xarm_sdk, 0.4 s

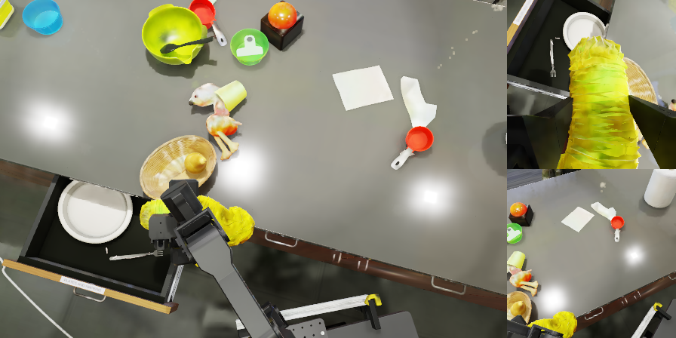R 306 166 167, 39 42 -82, 92 -20 34, 59. Camera 144 11 1011, 27 -6 -96, -22 -98 0
arm.set_servo_cartesian([305.7, 165.9, 167.3, 157.7, -27.7, 88.4])
arm.set_gripper_position(585)

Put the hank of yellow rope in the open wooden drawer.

arm.set_servo_cartesian([288.1, 291.8, 155.8, 157.6, -28.3, 103.2])
arm.set_gripper_position(184)
